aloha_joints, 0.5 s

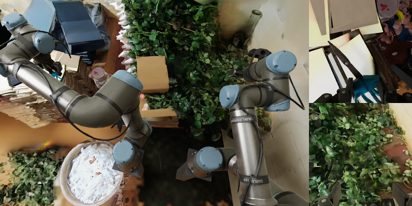R joints -72 -55 -111 -78 84 16, 360 -349 437, 48 -7 -87, -19 -98 -2, 87. L joints -17 -95 -77 -98 91 70, 363 624 392, 0 0 -100, -15 -99 0, 46. Camera -169 49 1098, 48 3 -88, 7 -100 0
[-0.292, -1.655, -1.349, -1.706, 1.595, 1.226, 0.52, -1.261, -0.953, -1.934, -1.353, 1.461, 0.272, 1.00]

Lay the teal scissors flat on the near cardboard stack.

[-0.292, -1.653, -1.369, -1.688, 1.595, 1.226, 0.20, -1.261, -0.953, -1.934, -1.353, 1.461, 0.272, 1.00]
